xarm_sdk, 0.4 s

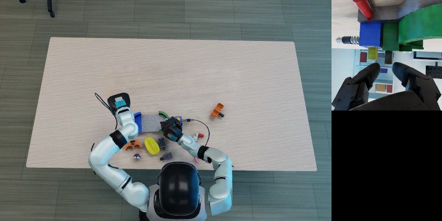R 352 15 98, 87 -12 -48, 11 99 -5, 20, tips -11 68 125, -10 95 123, -47 42 56. L 354 231 261, 1 1 -100, 98 18 1, 0, tips 8 78 122, 8 84 125, 46 40 54. Camera 59 57 1200, 30 0 -95, 3 -100 1
right.set_servo_cartesian([351.9, 15.2, 97.7, -173.8, 61.4, 179.4])
right.set_gripper_position(178)
right.move_thumb(-10.6, 68.0, 125.4)
right.move_index(-9.6, 95.2, 123.0)
right.move_middle(-46.9, 42.3, 55.6)
left.set_servo_cartesian([353.7, 231.2, 260.6, 179.2, -0.6, 100.4])
left.set_gripper_position(0)
left.move_thumb(8.0, 77.7, 121.8)
left.move_index(7.8, 84.3, 125.0)
left.move_middle(45.8, 39.6, 54.2)

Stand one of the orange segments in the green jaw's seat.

right.set_servo_cartesian([346.9, -18.8, 120.0, -203.0, 50.9, 141.8])
right.set_gripper_position(235)
right.move_thumb(-10.5, 68.3, 125.3)
right.move_index(-9.5, 94.9, 122.9)
left.set_servo_cartesian([353.8, 231.1, 260.9, 179.3, -0.6, 100.4])
left.move_thumb(7.9, 77.9, 121.6)
left.move_index(7.8, 84.5, 125.1)
